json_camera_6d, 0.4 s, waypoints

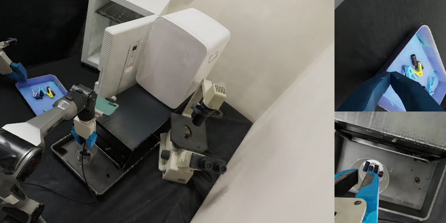R -326 128 907, -27 52 81, 87 50 -3, 18. L -675 -151 1071, 26 57 78, 96 -22 -16, 0. Camera 900, 35 -66 -67
{"right": {"position": [-0.326, 0.128, 0.907], "rotation": [0.415, -0.695, 0.587, 0.868, 0.495, -0.028], "gripper": 0.018}, "left": {"position": [-0.675, -0.151, 1.071], "rotation": [-0.084, -0.791, 0.606, 0.962, -0.222, -0.156], "gripper": 0.000}}

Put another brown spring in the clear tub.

{"right": {"position": [-0.394, 0.048, 0.918], "rotation": [0.032, -0.879, 0.476, 0.957, 0.165, 0.240], "gripper": 0.017}, "left": {"position": [-0.678, -0.149, 1.073], "rotation": [-0.075, -0.791, 0.607, 0.967, -0.207, -0.151], "gripper": 0.000}}
